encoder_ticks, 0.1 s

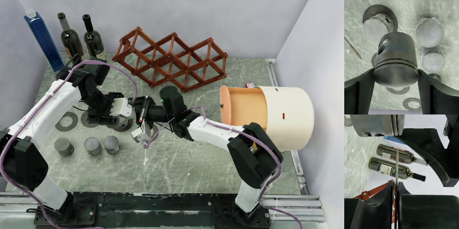R joints 42 102 61 21 -33 -108, 344 94 205, 22 94 -28, -5 30 95, 2. L joints -21 94 86 -72 15 79, 307 183 176, 9 -31 -95, -98 16 -15, 57. Camera -150 -23 944, 52 -3 -85, 0 -100 4
2531,3205,2744,2286,1668,820,2,1813,3114,3032,1234,2213,2945,57

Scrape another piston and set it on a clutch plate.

2531,3206,2743,2290,1668,822,0,1815,3132,3053,1241,2240,2947,16
